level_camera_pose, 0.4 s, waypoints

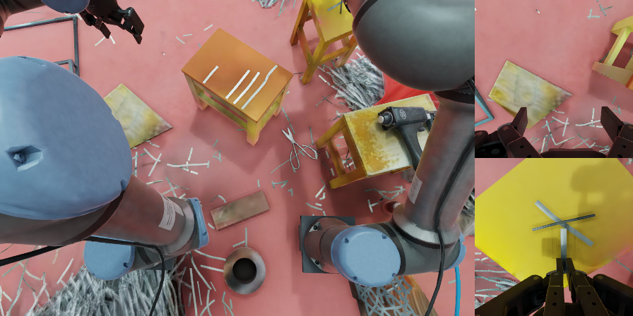R 290 627 714, 1 100 0, -36 1 -93, 7. L -326 569 482, 0 100 0, 98 0 -20, 88. Camera 940, -2 97 23, 100 2 0
R572657428501600500464501407007 L419642371500600500598500480088

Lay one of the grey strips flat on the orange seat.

R523657411504600502512501401007 L419642370500600500598500480088
